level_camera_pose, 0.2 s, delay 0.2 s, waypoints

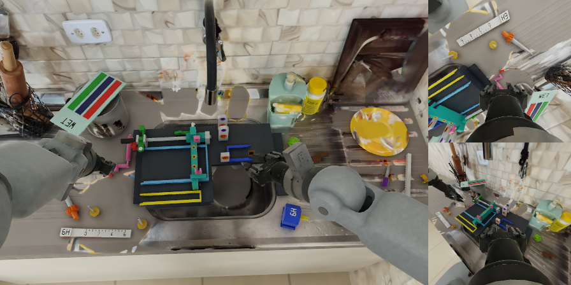R 90 774 373, -44 69 57, 80 0 60, 35. L -303 862 405, 1 91 41, -88 -18 43, 33. Camera 952, 0 88 48, 100 0 0
R523694343456569557580500560035 L424716351501591541412482543033

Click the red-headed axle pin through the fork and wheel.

R522694343456569557580500560034 L423716352503596526446480581034
